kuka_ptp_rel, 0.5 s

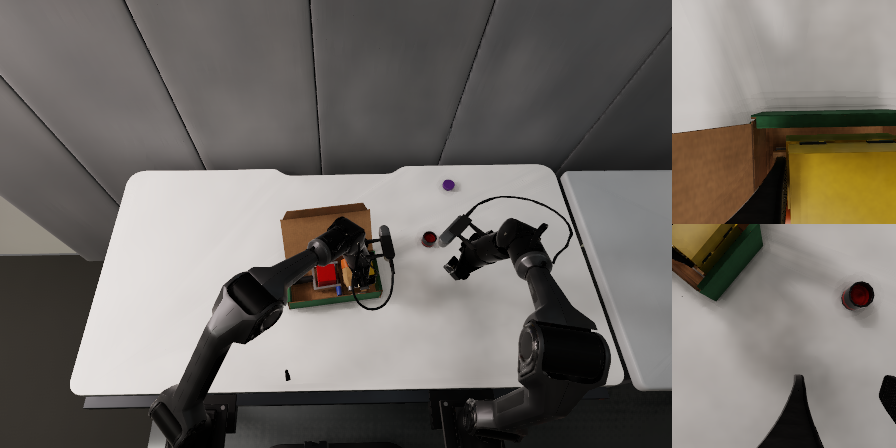R joints -10 96 -62 18 50 -67, 347 -289 152, 25 25 -94, 72 -69 1, 57. L joints -43 133 -109 -6 55 41, 356 -77 63, 4 -25 -97, -99 -15 0, 72. Camera -46 5 1025, 49 -1 -87, 0 -100 1

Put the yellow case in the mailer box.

R: GRIP(57.8)
L: PTP_REL {A1 0.01, A2 1.10, A3 1.10, A4 -0.07, A5 -2.41, A6 0.65}
L: GRIP(58.6)
